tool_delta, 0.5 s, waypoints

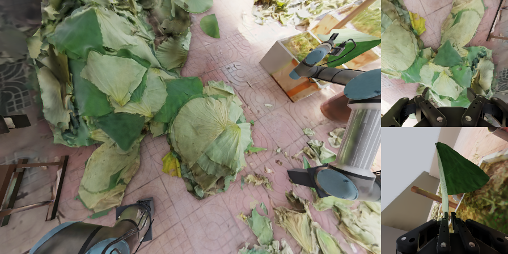R 1007 469 770, 76 13 63, 14 92 -36, 11. L -336 211 63, -7 87 49, -99 -1 -13, 88. Camera 826, 8 96 28, 100 -8 0

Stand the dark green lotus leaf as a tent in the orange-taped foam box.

R497501498500499499499
